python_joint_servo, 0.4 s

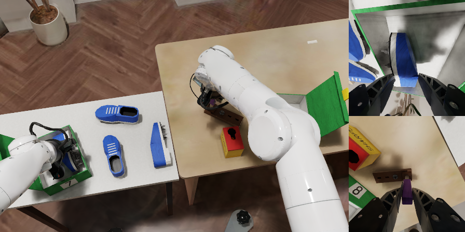R joints 5 -90 -65 -35 34 -22 51, 616 -151 93, 20 -13 -97, 66 75 4, 20. L joints -5 -27 40 -84 46 -19 -21, 515 374 55, 46 -3 -88, -28 94 -18, 50. Camera 41 62 1051, 48 -6 -88, -13 -99 0
right.servo_j([0.087, -1.567, -1.140, -0.604, 0.585, -0.383, 0.897])
right.gripper.move(0.020)
left.servo_j([-0.087, -0.472, 0.697, -1.464, 0.801, -0.337, -0.371])
left.gripper.move(0.050)

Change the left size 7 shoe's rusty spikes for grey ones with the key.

right.servo_j([0.083, -1.568, -1.141, -0.600, 0.585, -0.384, 0.896])
right.gripper.move(0.000)
left.servo_j([-0.076, -0.481, 0.699, -1.455, 0.801, -0.330, -0.364])
left.gripper.move(0.009)
